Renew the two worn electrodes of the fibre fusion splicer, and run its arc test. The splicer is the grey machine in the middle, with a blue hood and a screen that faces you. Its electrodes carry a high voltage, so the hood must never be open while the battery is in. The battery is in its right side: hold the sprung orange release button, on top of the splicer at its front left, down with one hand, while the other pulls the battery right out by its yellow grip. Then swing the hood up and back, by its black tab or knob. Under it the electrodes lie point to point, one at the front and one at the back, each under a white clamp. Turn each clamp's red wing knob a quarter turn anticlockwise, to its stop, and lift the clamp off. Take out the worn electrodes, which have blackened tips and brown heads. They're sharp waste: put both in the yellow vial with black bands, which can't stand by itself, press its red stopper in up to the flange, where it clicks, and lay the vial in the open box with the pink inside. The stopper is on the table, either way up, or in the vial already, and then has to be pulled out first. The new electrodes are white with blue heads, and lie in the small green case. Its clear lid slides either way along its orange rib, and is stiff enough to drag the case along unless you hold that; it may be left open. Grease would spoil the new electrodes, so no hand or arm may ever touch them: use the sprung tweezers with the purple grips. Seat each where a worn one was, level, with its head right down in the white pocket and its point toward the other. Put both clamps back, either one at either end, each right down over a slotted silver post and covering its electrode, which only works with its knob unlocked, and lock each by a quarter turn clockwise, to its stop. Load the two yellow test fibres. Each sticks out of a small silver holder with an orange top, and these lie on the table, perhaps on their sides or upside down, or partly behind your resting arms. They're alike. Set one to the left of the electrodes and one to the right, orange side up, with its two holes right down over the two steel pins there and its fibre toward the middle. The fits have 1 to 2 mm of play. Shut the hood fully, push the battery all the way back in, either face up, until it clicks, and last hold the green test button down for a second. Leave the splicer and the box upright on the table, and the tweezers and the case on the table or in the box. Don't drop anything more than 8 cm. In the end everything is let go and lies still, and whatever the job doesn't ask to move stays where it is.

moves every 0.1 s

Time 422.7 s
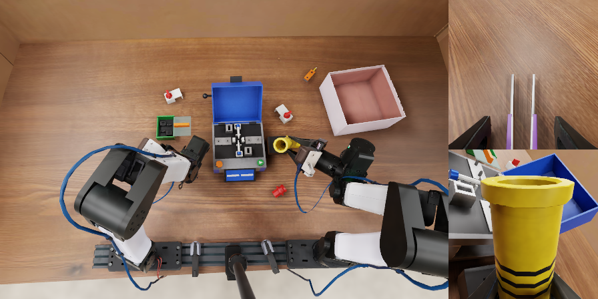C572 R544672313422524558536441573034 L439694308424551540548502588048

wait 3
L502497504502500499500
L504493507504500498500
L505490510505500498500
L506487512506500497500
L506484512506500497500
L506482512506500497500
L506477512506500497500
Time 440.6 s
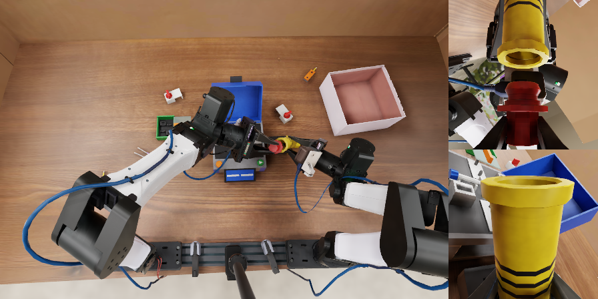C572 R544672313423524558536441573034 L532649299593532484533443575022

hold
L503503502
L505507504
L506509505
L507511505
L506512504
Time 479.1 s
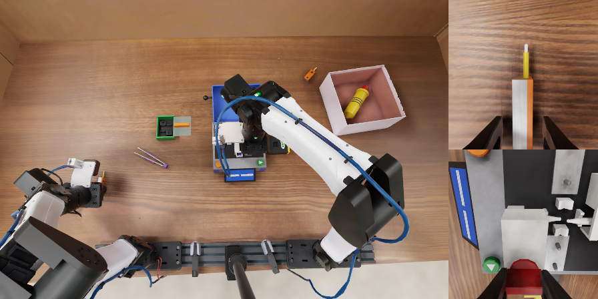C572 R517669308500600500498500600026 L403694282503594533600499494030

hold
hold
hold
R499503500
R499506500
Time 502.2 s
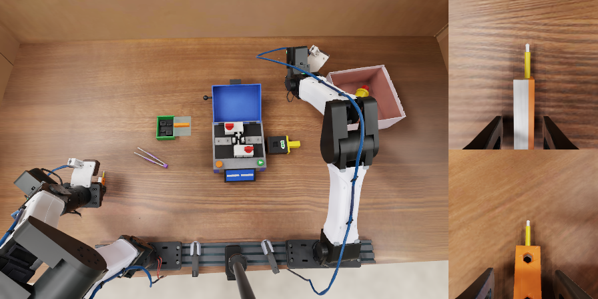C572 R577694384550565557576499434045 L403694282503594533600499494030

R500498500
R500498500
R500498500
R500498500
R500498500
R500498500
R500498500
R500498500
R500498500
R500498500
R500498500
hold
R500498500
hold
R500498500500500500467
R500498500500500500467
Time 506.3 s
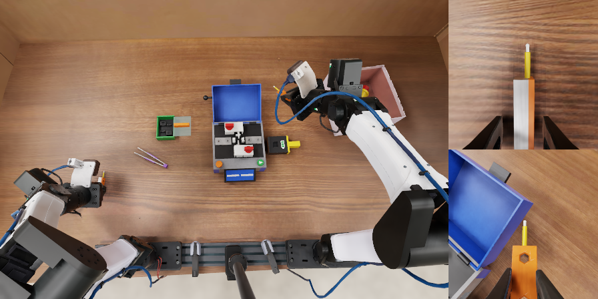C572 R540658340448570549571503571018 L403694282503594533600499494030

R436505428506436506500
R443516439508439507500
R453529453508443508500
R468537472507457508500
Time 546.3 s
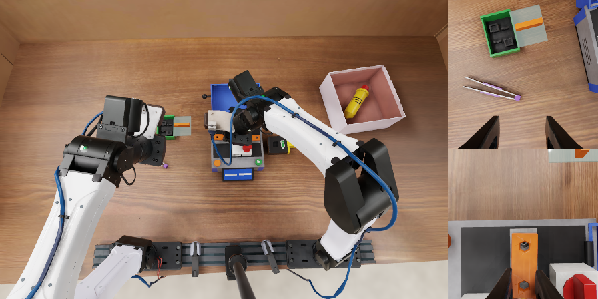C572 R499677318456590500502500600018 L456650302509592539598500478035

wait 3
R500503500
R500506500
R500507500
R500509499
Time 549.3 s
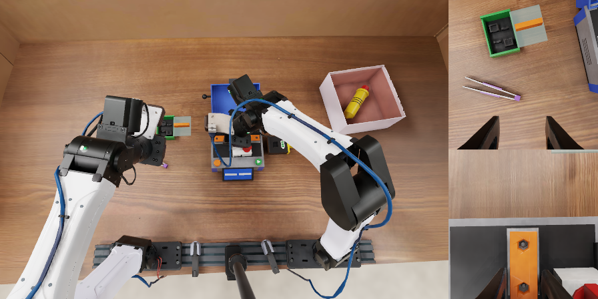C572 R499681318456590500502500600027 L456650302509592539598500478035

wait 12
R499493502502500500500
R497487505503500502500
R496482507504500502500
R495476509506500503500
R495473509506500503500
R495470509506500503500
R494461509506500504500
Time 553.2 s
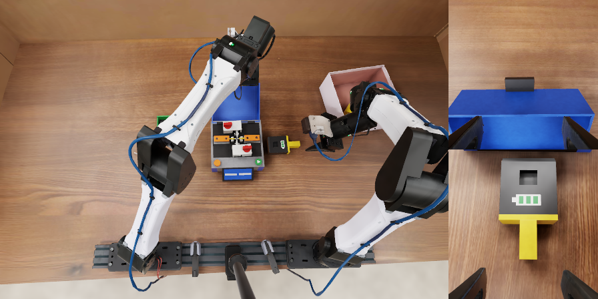C572 R562684316443582496497503600056 L510657358500588547600500501059

R494498505502499504500 L499498504502498501500
R495497505502499503500 L499501502
R496497504502499502500 L500503501
R498497504 L500504501
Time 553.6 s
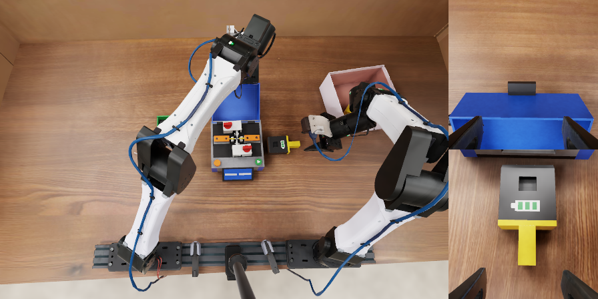C572 R561684317440580496497502600056 L509656358499587549600500502059

R499498504 L501503500
R500498503 L500503500
R500498503
R501498503
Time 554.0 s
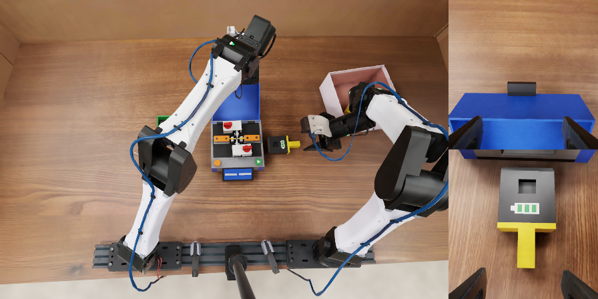C572 R561684317440580497496501600056 L509657358498587549600501502059

R501498503
R501499502
hold
hold
hold
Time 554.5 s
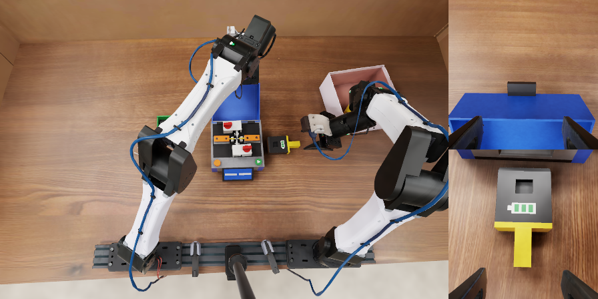C572 R561684318440580497496501600056 L509657358498587549600501502059

R495510499 L487492494496500500471
R490519499 L474484488493500500471
R486524494497501499500 L460493483491501498486
R486527486493502500500 L447502481491501496500
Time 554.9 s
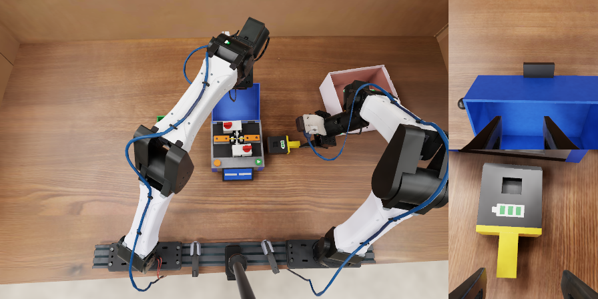C572 R558688320441581500494495600056 L502660353495592539600504502031

R490522486492503500500 L451509483492501495500
R493517486493503499500 L467514487494502495500
R495513487494503499500 L487509491497503496500
R496512488494502499500 L496502491498503497500
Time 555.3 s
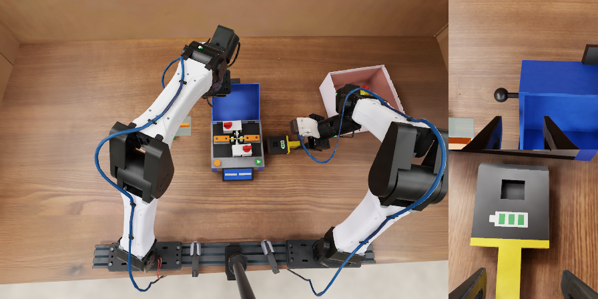C572 R556691320441581499495497600056 L491667351496595532600503504031

R498509488494502500500 L499491495501503497500
R499509489495502500500 L499488497502502497500
R500508489495502499500 L498487497502502497500
R500507488495502500500 L498487497502501497500
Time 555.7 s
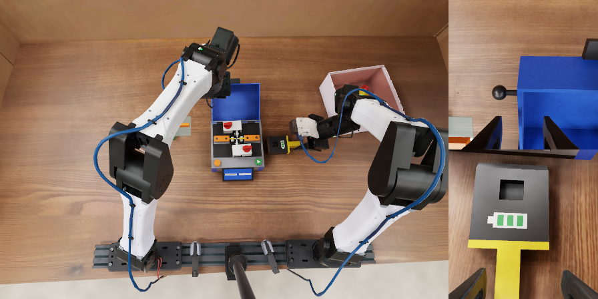C572 R556692320441581500496497600056 L491667350497595531600503502031

R500507488495501500500 L499488498502501497500
R500507488495501500500 L500492499
R500505492496501499500 L500498499
R501503495 L499502500
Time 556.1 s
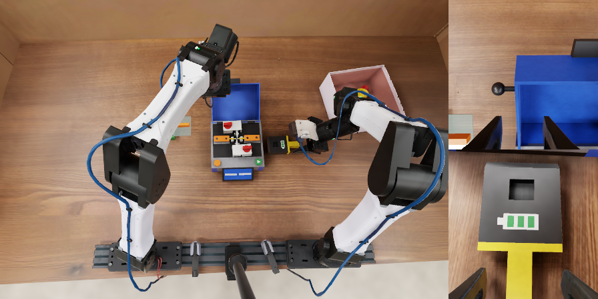C572 R555693318441581497496500600056 L492664349500594533600500501031

R501502497 L499502500
R500502498 L499502500
L498502501
L499501501
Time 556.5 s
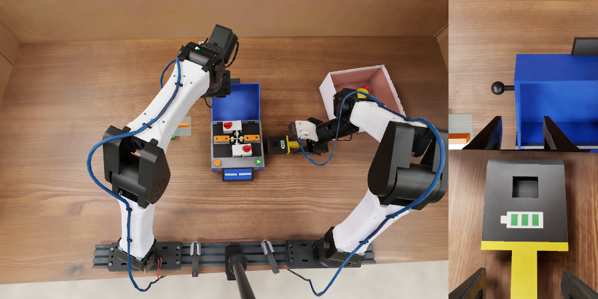C572 R555694317442581497497502600056 L491664349500594533600500501031

hold
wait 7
R500500500500500500460 L499510504
R500500500500500500460 L498519507
R501495504502500500473 L497525508
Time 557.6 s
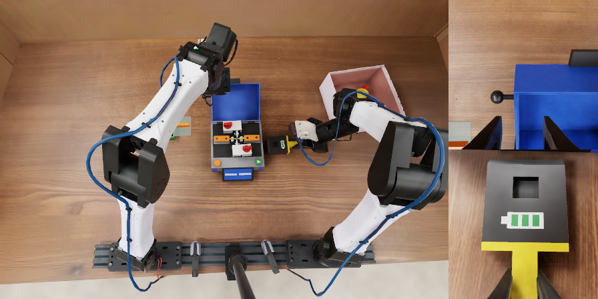C572 R555694317442581497497502600017 L492664352501593537600498502031

R502491508504500500490 L495533503497500502500
R502487511506500500491 L496533500496501502500
R502483514507500499491 L497530497496501502500
R502479513507500499490 L498525497496501502500
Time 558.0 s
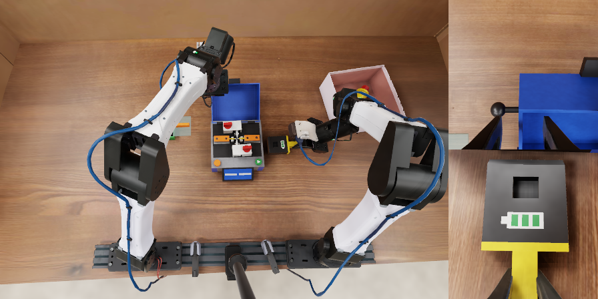C572 R555694317442581497497502600016 L491668353501593537600498502031

R502475513507500499490 L499522497496501502500
R499478510506501500490 L499520497496501502500
R495481508505501500490 L499519496496501502500
R491484504504502501490 L499517496496501502500
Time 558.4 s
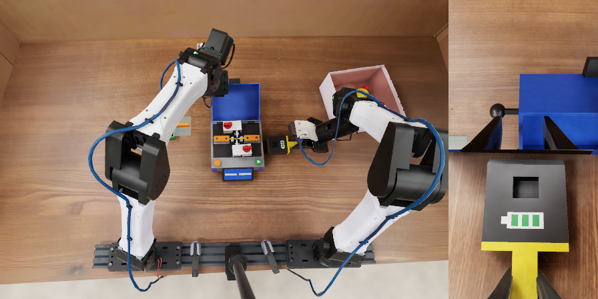C572 R555693317442582496497503600016 L491669354501593537600499502031

R489487501503502501490 L499517496497501502500
R492487501503502501490 L499516497497501502500
R495486504504502501490 L499515496497500502500
R498485505505502501490 L499509497
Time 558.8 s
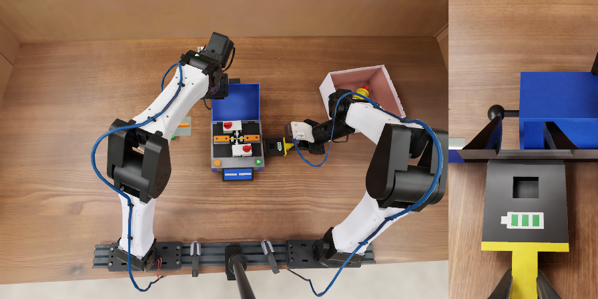C572 R553693315443582495498505600016 L490673353500594534600500501031

R499485506505501501490 L500504499
R499486506505501501490 L500500500
R499486506505501501490
R499487505505501501490
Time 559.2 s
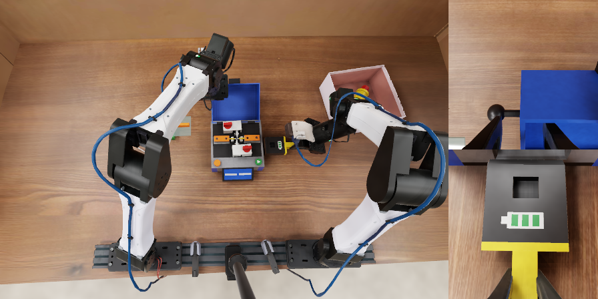C572 R553691316443582497499502600016 L490674353499594534600500501031

R499491504503500501490
R498496501
R498499501
hold
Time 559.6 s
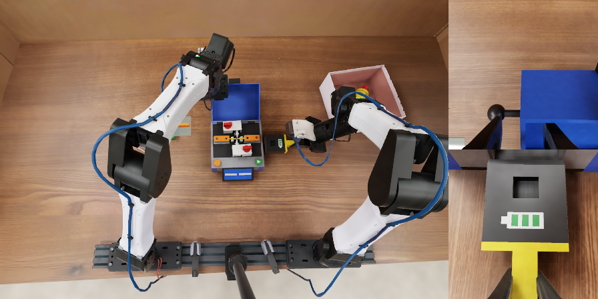C572 R553690317443582499499500600016 L490674353499594534600500501031

L500499500500500500469
L500499500500500500469
L501499500500500500491
hold
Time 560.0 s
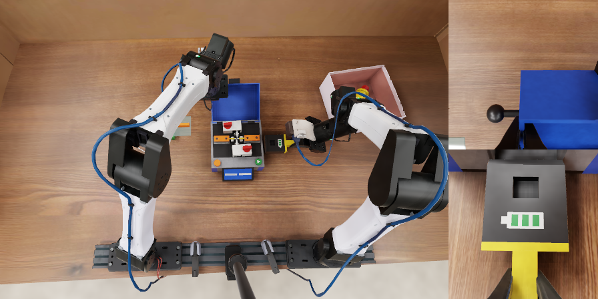C572 R552690317442582499499500600016 L490674353499594534600500501003

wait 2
L506488496508502499498
L513476491516503499498
L509471487524502500498
L509467484527502500498
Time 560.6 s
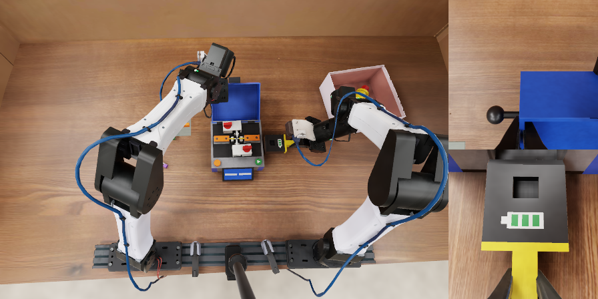C572 R552690317442582499499500600016 L490671351500587550600500501003

L508469483526502500498
L508472483523502500498
L502484490513501500498
L496494496505499501498
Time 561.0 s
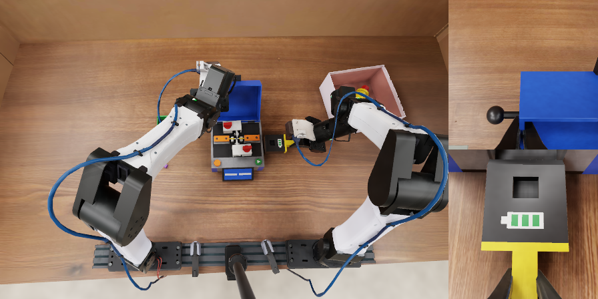C572 R552690317442582499499500600016 L490667349499574567600500501003

L497496497
L497496497
L497496497
L497496497
L497496497
L497496497
L497496498
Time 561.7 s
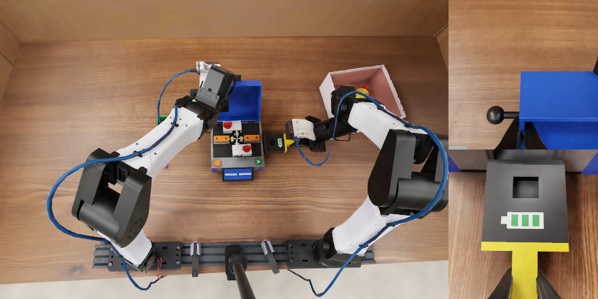C572 R552690317442582499499500600016 L490667349499574568600500501003

L497497498
L498497498
L498497498
L499497499500500500528
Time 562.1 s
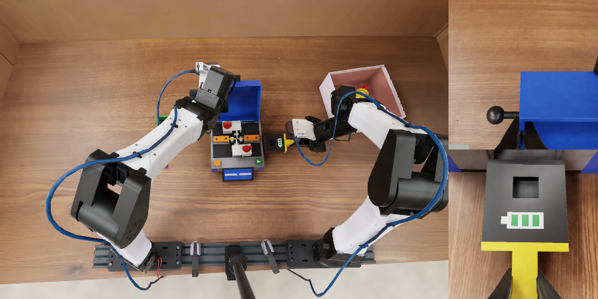C572 R552690317442582499499500600016 L490667348498574568600500502008

L499497500500500500528
L501496501501501500517
L504495502
L504495502
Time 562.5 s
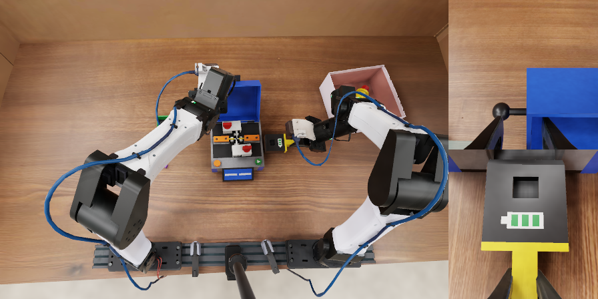C572 R552690317442582499499500600016 L489667347497574567600502503029

L504497502
L507494501501502498500
L511490499502503497500
L514486497503503497500
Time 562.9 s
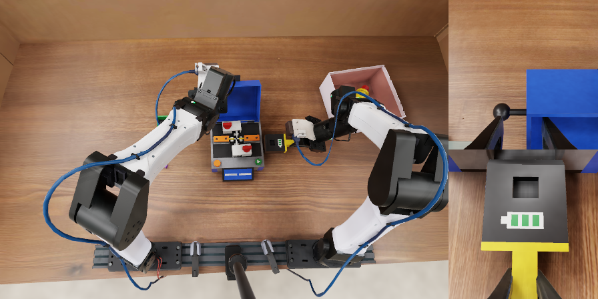C572 R552690317442582499499500600016 L489666347497573568600502502029

L516483494503504497500
L514484492502504497500
L509486491501502498500
L506482485
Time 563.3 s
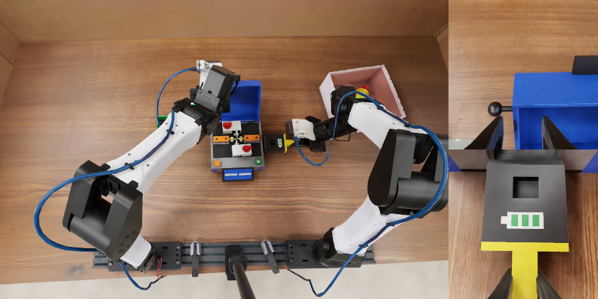C572 R552690317442582499499500600016 L491660345500571570600500500029

L506478480
L515468496495500499500
L524460516492499498500
L540469543489497496500
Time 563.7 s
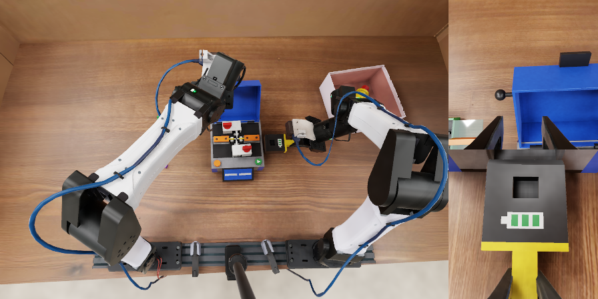C572 R552690317442582499499500600016 L494648344498577564600503499029

L551494554485497496500
L546525544484498496500
L538541531488498495500
L524530514492499495531
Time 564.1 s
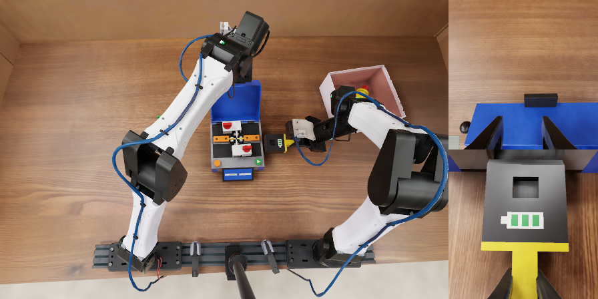C572 R552690317442582499499500600016 L504652357496586551600504501037

L516514507497499495531
L511506503499499496514
L509506502499499497500
L509506502499499497500
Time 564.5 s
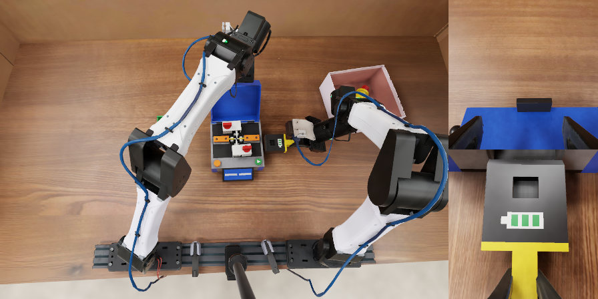C572 R552690317442582499499500600016 L506653358497586550600502502060

L509507502499500497500
L508509500
L506511500
L505508500
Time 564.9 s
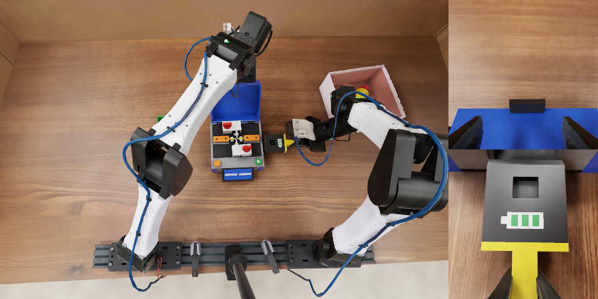C572 R552690317442582499499500600016 L507654358499587549600501502060

L503503500
L501498501
L500497501
L500497501
L500497501
L499498501
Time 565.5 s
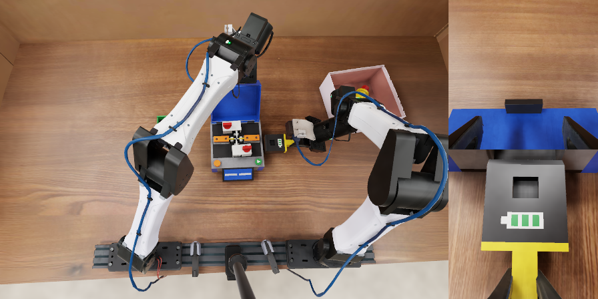C572 R552690317442582499499500600016 L508655358499587549600500501060

L499498501
hold
hold
L500508503
L500517506
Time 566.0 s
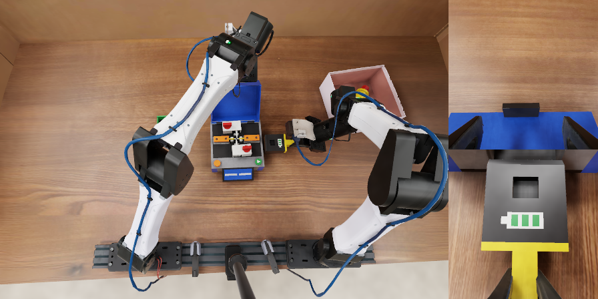C572 R552690317442582499499500600016 L509654360501586551600498502060

L498525505498499501500
L495532501495499503500
L494530501495499503500
L493529501494499503500
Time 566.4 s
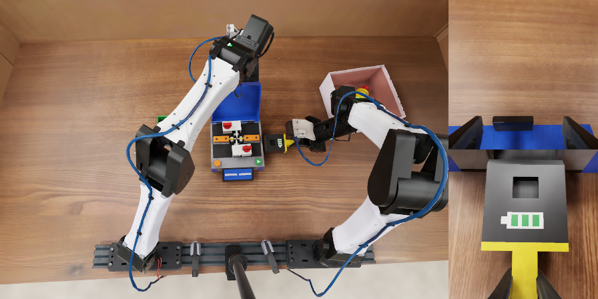C572 R552690317442582499499500600016 L510658361501585552600498502060

L493526499495499503500
L494522499496499502500
L494517498496499502500
L493516497496499502500
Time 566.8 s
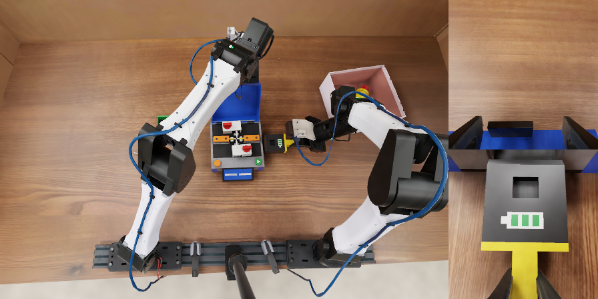C572 R552690317442582499499500600016 L510660362501586552600498501060

L493515497496499502500
L493515497496499502500
L494516497496500502500
L494513497496500502500
L495509499
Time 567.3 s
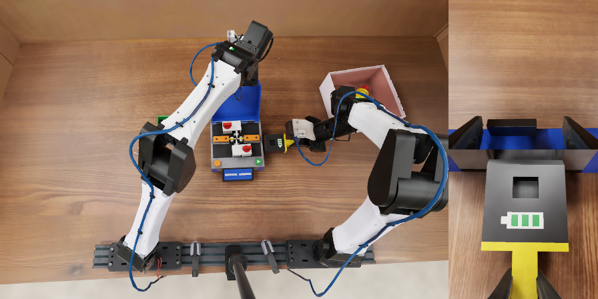C572 R552690317442582499499500600016 L510663361500587550600499501060

L496505500
L496503500
L497502500
hold
